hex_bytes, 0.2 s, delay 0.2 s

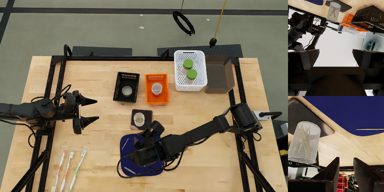R -34 939 209, -55 69 47, -61 6 -79, 17. L -206 864 304, 97 17 17, -22 28 93, 80. Camera 1023, 0 92 39, 100 1 0

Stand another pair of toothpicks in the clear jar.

8DBA417F068889865FAFE800800800800800800000
